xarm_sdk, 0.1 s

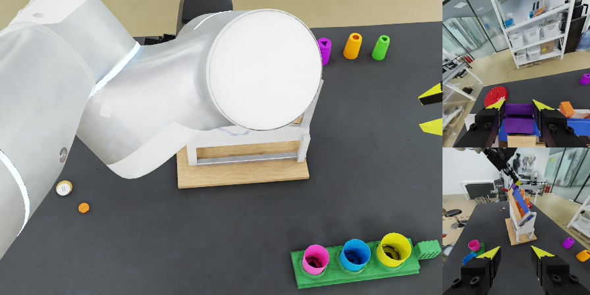R 595 -274 226, 19 77 -61, 97 -24 0, 46. L 698 92 278, 70 22 -67, 2 -96 -29, 43. Camera 182 68 842, 52 -3 -85, -7 -100 0
right.set_servo_cartesian([594.7, -274.4, 225.8, 179.7, -52.7, 76.3])
right.set_gripper_position(458)
left.set_servo_cartesian([698.4, 92.1, 277.8, -156.6, -42.7, -15.3])
left.set_gripper_position(435)

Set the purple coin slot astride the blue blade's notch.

right.set_servo_cartesian([594.8, -274.3, 226.0, 179.8, -52.7, 76.2])
right.set_gripper_position(455)
left.set_servo_cartesian([696.6, 92.2, 275.0, -157.0, -42.4, -14.8])
left.set_gripper_position(314)
